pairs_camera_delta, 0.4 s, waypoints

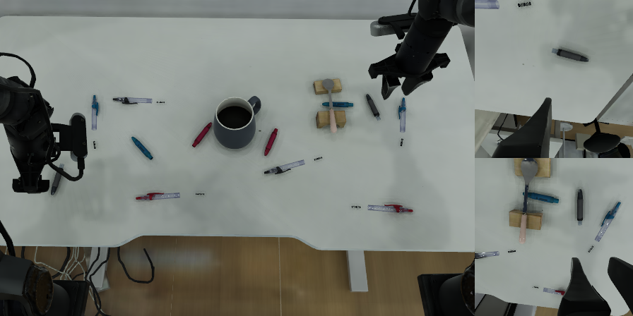R 311 -135 817, -1 48 88, 98 -16 10, 36. L -373 13 767, -33 40 86, 17 92 -36, 93. Camera 826, 0 -42 -91

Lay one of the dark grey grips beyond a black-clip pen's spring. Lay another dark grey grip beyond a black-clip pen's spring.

R: position x=+2 y=-16 z=+89 rotation rx=+3.1 ry=-1.6 rz=-2.9 grip=-1 | L: position x=-14 y=-2 z=+61 rotation rx=-3.7 ry=+9.3 rz=+13.9 grip=-1
